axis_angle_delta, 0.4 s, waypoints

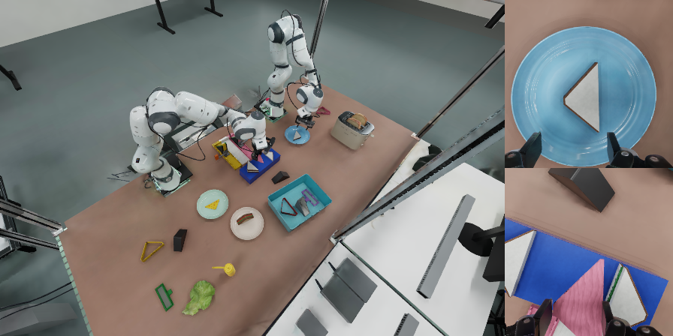R 325 -9 155, 2 2 -100, 33 -94 -1, 50. L 322 473 92, -13 4 -99, -89 -44 10, 65. Camera 871 -572 1204, -40 38 -83, 68 73 0

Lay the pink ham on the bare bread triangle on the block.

right position: -0.1 11.6 -4.3; rotation: -0.05 0.10 -0.99 19.4
left position: 0.0 0.0 0.0; gripper: 6.5
